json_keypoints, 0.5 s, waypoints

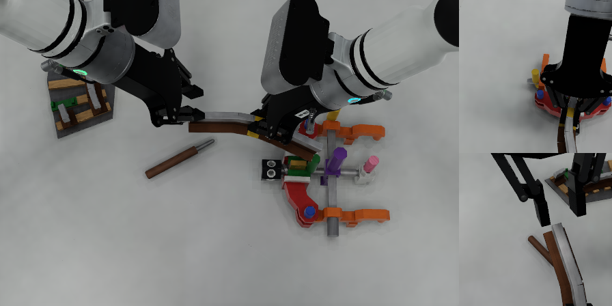R 390 -25 166, 8 50 -86, 98 -18 -2, 10. L 385 56 231, 7 -49 -87, -100 -7 -5, 23. Camera 110 14 790, 35 0 -93, 0 -100 0
{"right": {"points": [380.3, -84.8, 269.5, 374.9, -22.3, 166.1, 404.3, -27.7, 165.6]}, "left": {"points": [376.1, 115.3, 335.2, 363.7, 55.0, 230.0, 406.4, 57.9, 232.0]}}

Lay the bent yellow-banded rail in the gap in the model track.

{"right": {"points": [380.2, -84.5, 269.7, 379.7, -23.1, 166.2, 399.4, -26.7, 165.8]}, "left": {"points": [382.1, 73.6, 283.4, 370.2, 13.5, 178.0, 413.2, 16.8, 180.0]}}
